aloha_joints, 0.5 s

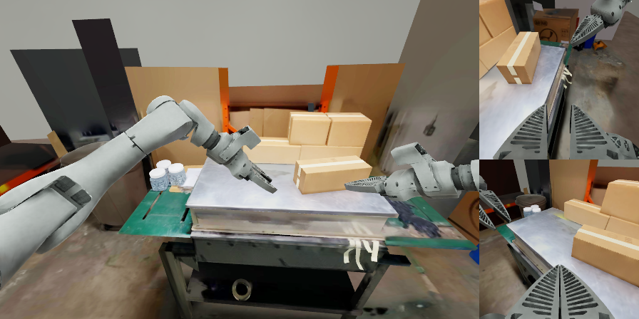R joints -58 -53 31 -118 28 -58 57, 557 -327 185, 64 51 -58, 63 -78 0, 0. L joints -10 35 49 -101 -26 59 -59, 571 -71 186, 11 -70 -71, -99 -15 0, 43. Base. Camera 60 28 576, 87 0 -50, -1 -100 -1
[-0.168, 0.616, 0.850, -1.764, -0.452, 1.029, -1.038, 0.36, -1.014, -0.928, 0.538, -2.068, 0.489, -1.018, 0.994, 0.00, 0.000, 0.000, 0.000]

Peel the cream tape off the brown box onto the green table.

[-0.168, 0.616, 0.850, -1.764, -0.452, 1.029, -1.038, 0.37, -1.014, -0.928, 0.538, -2.068, 0.488, -1.019, 0.994, 0.00, 0.019, -0.016, 0.001]
